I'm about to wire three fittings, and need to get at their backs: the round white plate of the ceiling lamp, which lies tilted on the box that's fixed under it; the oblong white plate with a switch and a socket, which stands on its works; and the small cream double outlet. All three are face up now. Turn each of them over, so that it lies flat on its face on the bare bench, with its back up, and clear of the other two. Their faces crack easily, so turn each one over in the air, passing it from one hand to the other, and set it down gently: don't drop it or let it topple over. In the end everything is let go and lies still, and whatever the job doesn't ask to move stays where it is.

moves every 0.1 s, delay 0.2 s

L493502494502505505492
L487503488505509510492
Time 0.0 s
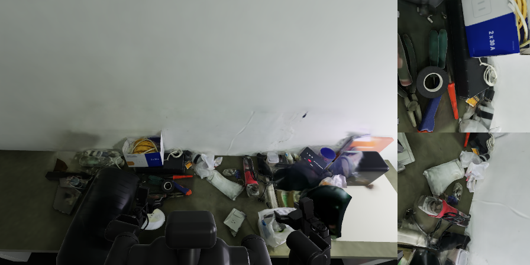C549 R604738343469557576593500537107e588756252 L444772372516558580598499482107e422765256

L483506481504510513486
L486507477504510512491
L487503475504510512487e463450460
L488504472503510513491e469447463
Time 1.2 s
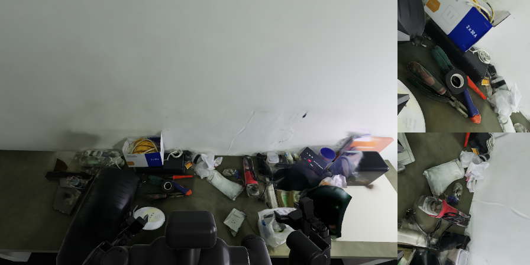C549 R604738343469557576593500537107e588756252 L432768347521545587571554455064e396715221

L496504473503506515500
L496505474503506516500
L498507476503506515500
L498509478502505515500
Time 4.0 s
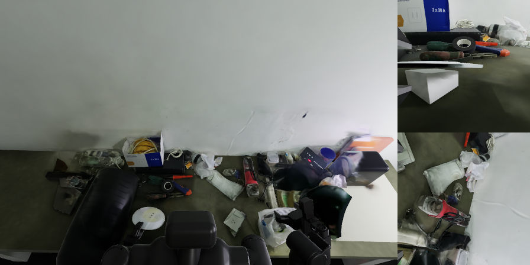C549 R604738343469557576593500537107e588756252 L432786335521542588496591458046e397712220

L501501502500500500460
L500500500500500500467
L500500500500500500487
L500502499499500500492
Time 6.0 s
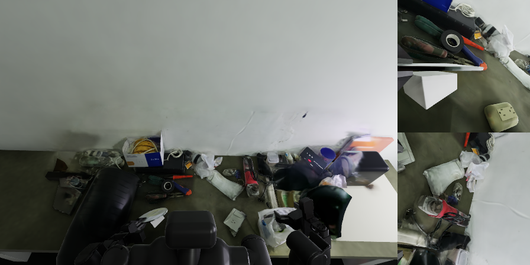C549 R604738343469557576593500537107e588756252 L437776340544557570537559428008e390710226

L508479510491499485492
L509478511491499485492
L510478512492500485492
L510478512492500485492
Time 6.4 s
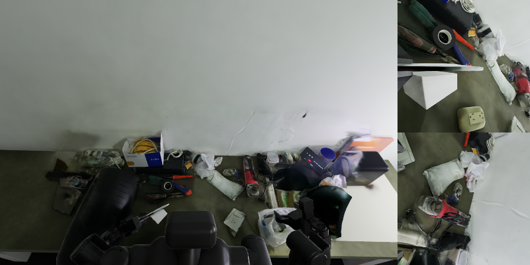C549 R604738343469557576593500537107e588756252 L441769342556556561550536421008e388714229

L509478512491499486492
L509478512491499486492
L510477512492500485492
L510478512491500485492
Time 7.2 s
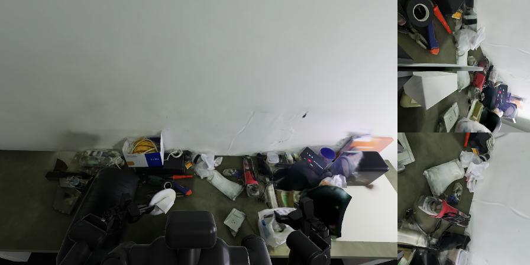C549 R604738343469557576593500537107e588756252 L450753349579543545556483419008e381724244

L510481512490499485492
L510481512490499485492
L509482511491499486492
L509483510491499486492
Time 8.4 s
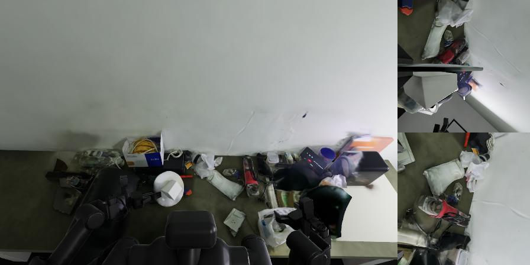C549 R604738343469557576593500537107e588756252 L459738357591520537541439432008e374726262

R499500502e500500501
R495501507501497498500e500501504
R489501514502494495500e500503508
R483501520503492493500e500505513
R476500526505489492500e499506516
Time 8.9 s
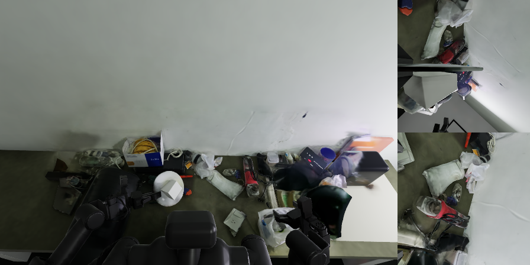C549 R603738345469557576592498540107e588756253 L459738357591520538541439432008e374726261

R469499531506486490500e499506520
R462498534507484489500e500506523
R453496536509482488500e499506525
R446494536511480486500e497506526
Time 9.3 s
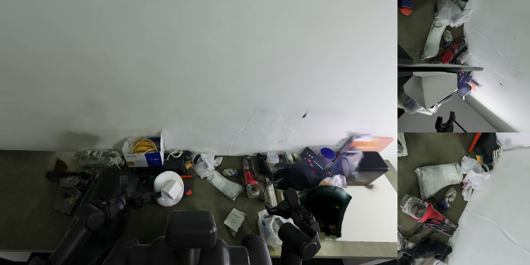C549 R593738357465557574583482553107e588759260 L459738357591520538541439432008e374726261

R438492533513478485500e497505528
R431489529514477485500e497504529
R425487523515477485500e496503530
R420486516517476485500e496502529
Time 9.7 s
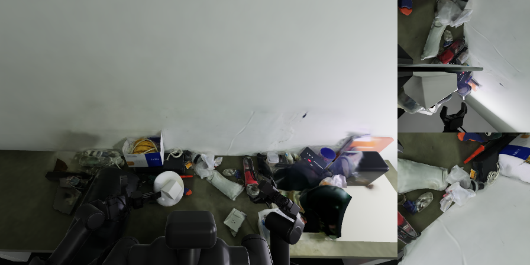C549 R571735372456554572558456569107e587761271 L459738357591520538541439432008e374726261

R416487508518475485500e496501528
R415488499518474486500e495500527
R416490489518474487500e495499526
R420493481519475487500e496498523
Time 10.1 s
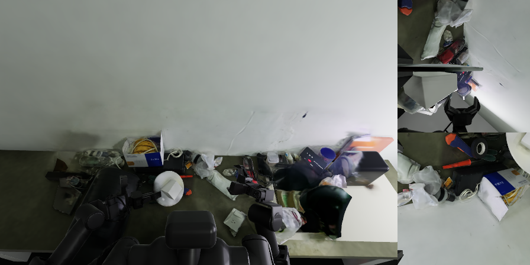C549 R539729379444548567520429568107e586762282 L459738357591520538541439432008e374726261

R425496474518476488500e496498521
R432500469516477490500e496497520
R440502466515478491500e497497517
R450505465513480492500e498497515
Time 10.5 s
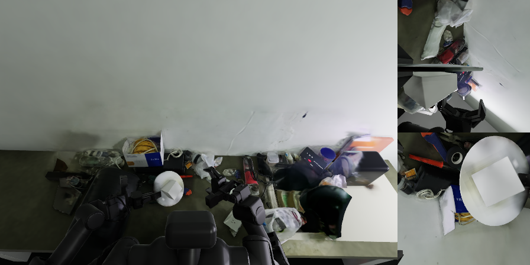C549 R507726372431544557484413547107e585761291 L459738357591520538541439432008e374726261

R459506468511483493500e498497513
R469507473508487495500e499497510
R478506479506490496500e500498507
R488504487504494497500e500499504
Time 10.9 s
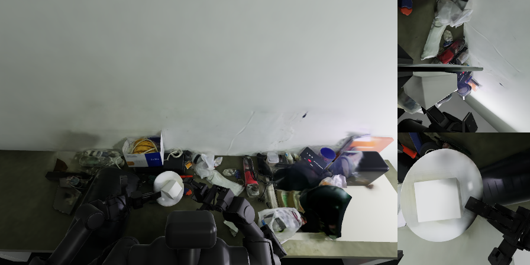C549 R487728359422543545464410524107e584760297 L459738357591520538541439432008e374726261

R495502496e500499502
hold
hold
hold
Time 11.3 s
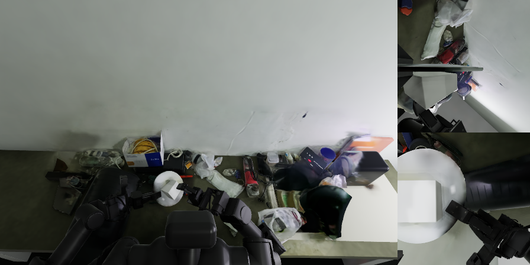C549 R482729355420543541460410517107e583760299 L459738357591520538541439432008e374726261

hold
R490506506e493502504
R469516514e480504512
R462518513e476504514
R478510505e487502508
R494502500
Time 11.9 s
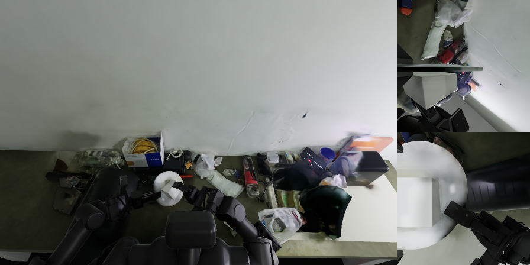C549 R475733359420544542459410516107e580760301 L459738357591520538541439432008e374726261

hold
hold
hold
R500500500500500501460
R500500500500500501460
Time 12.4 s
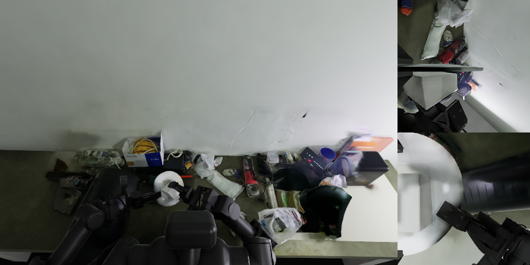C549 R472735360420544541459410517107e577761303 L459738357591520538541439432008e374726261

R500500500500500500460
R500500500500500500460
R500500500500500500460
R500500500500500500460
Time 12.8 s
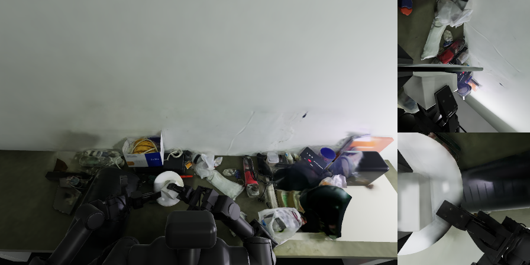C549 R472735360420543541460410516065e577761303 L459738357590520538541439432008e374726261

R500500500500500500460
R500500500500500500460
hold
hold
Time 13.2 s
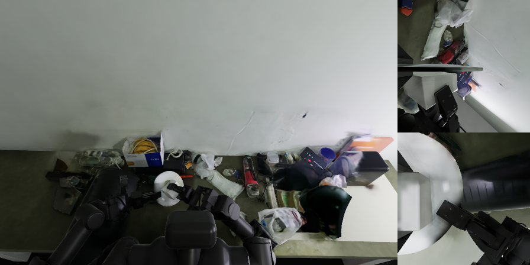C549 R472735360420543541460410516065e577761303 L459738357590520538542439432008e374726261

hold
hold
L500499500500500500528
L500499500500500500528
L500500500500500500522
L500501500500500500506
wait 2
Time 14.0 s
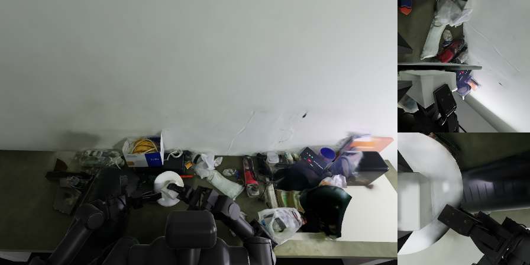C549 R472735360420543541460410517065e577761303 L459737357591519538541439432035e374726261

hold
L486498494
L475495489
L474496491
L481492494500499501520
L485487495500499501520
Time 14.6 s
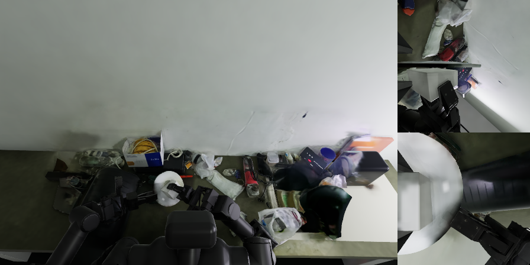C549 R472735360420543541460410517065e577761303 L453736355591519537540439432035e376726257

L488485496500499501531
L490486497500500500522
L492486497500500500531
L492487497500500501521
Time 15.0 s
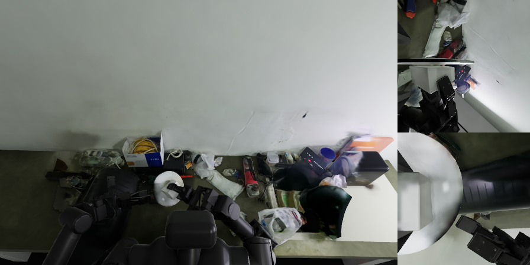C549 R472735360420543541460410517065e577761303 L448730353591519538541439432065e376725254

L495493499500500501513
L498498500
hold
hold
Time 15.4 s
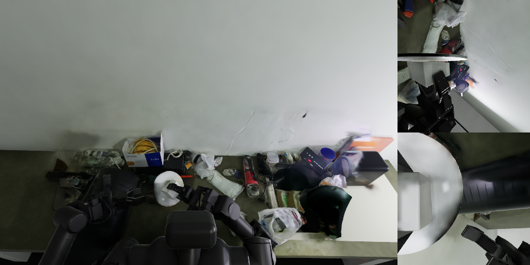C549 R472735360420543541460410517065e577761303 L446726352591519538541440432092e376724254

hold
R496505498497498499490e499499504
R484520491490495497490e495497511
R471541482482491492490e490494521
R464559472476488486490e485490529
R468572466473488481490e483487534
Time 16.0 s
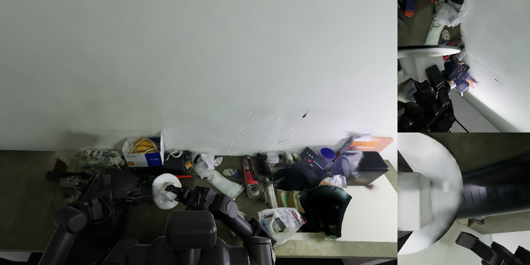C549 R467741357419550532456413524065e576760306 L446726352591519537541440432092e376724254

R479580462473489476490e483484534
R495582465475491472490e483482533
R508574472480494472490e486482529
R515558483487497476490e489484522
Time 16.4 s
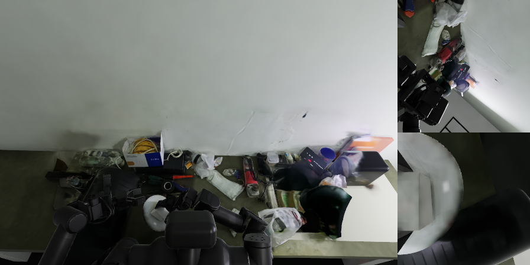C549 R456772343435576494431444546065e570755318 L446726352591519537541439432092e376724254

R513534491493498485490e493490514
R506513497497499494490e498495506
R501502500
hold
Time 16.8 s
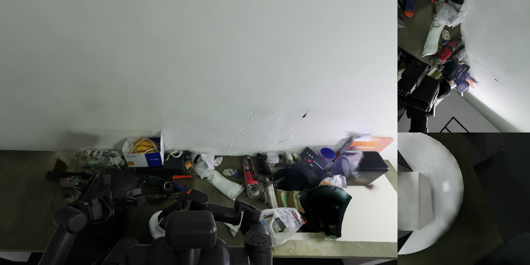C549 R461792336458587476418474551065e567750326 L446726352591519537541439432092e376724254

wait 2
R500500499
R500502499
R500503499
R500503499
R499502499
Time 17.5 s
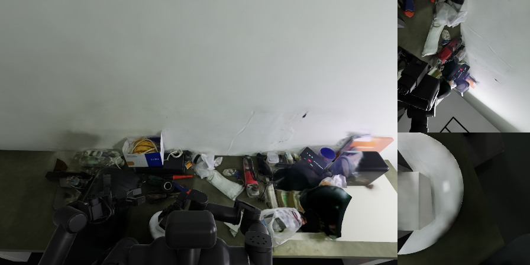C549 R461792336459588475417475551065e566749327 L446726352591519537541439432092e376724254

R499503500
R499503499
R500503499
hold
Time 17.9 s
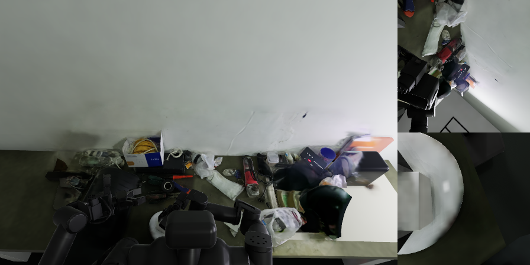C549 R461793336459588475417475551065e566749327 L446726352591519537541439432092e376724254

R500502500e502496503
R500503500e502496504
R501503501
R501503501
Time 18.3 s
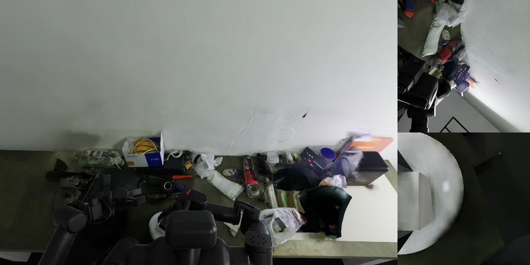C549 R460794336458587475417475550065e566749327 L446726352591519537541439432092e376724254

R501503500
R501503500
R501503500
R501503501
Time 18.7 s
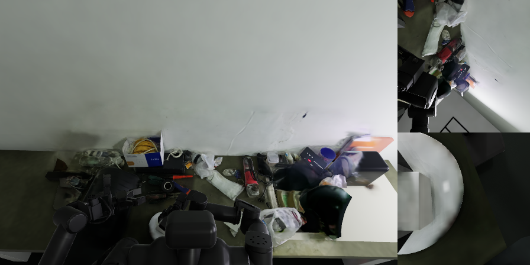C549 R460795336459588475417475550065e566749328 L446726352591519537541439432092e376724254

R501504500
R501504500
R501503500
R501503500
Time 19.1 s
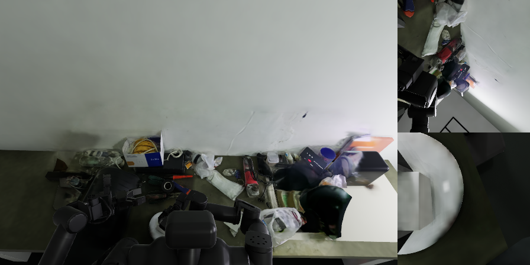C549 R460796336459588475417475550065e566749328 L446726352591519537541439432092e376724254

R500503500
R501503500
R501503500e502496503
R500503500e502496503
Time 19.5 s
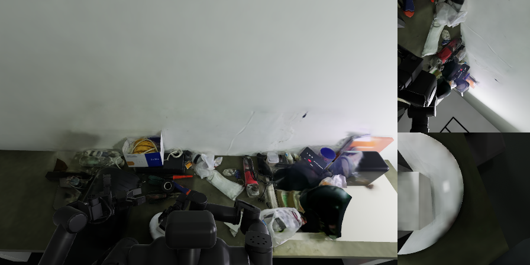C549 R460796336459588475417475551065e566749328 L446726352591519537541439432092e376724254

R501503501
R501503501
R500500500
hold
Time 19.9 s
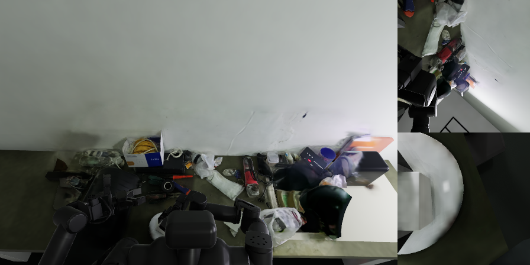C549 R460797336458587475417475550065e566748328 L446726352591519537541439432092e376724254

hold
hold
R500501500500500500530
R500501500500500500530
R500500500500500500526
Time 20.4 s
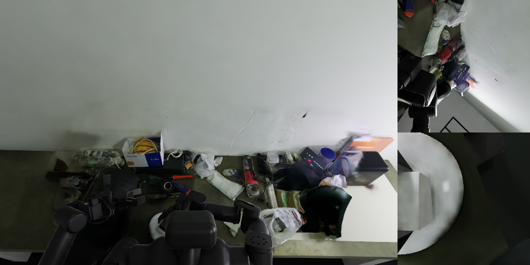C549 R460797336458587475417475551066e566748328 L446726352591519537541439432092e376724254

R500500500500500500509
hold
hold
hold
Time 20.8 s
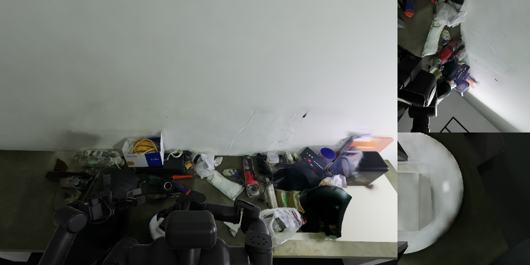C549 R460797336458587475417475551094e567748328 L446726352591519537541439432092e376724254

hold
R508483505
R515466509
R512455511
R507454508
R505453506501500501508
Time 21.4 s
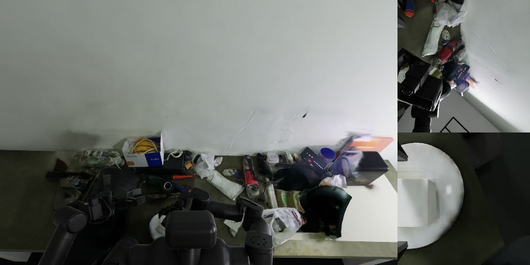C549 R464789337459588474417476551094e569746330 L446726352591519537541439432092e376724254

R505453506501500501508
R505452505501500501510
R505452505501500501506
R502471503
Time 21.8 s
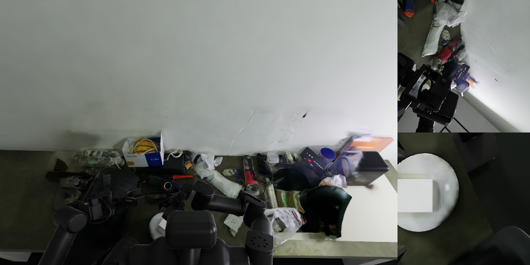C549 R467770339459588475417476551101e571741334 L446726352591519537541439432092e376724254

R500490502e502491506
Re502494504
hold
hold
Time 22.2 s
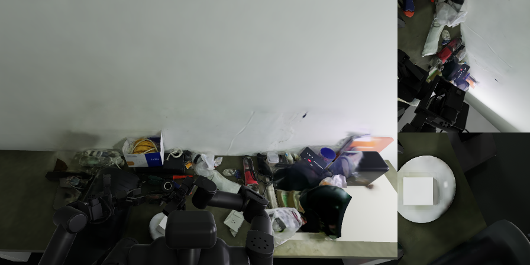C549 R467761340458587475417475550106e571737337 L446726352591519537541439432092e376724254

hold
R505503502500500499500e504499500
R520513509502501496500e516497497
R540525518504503492500e532494493
R561533523506504489500e546490488
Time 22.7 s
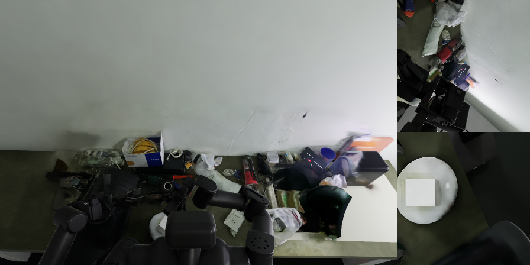C549 R470762341459588476417476550106e574735337 L446726352591519537541439432092e376724254

R578537524506504486500e555486482
R591538521506504483500e559481476
R599535515506504482500e559476470
R602529507504504482500e556473465
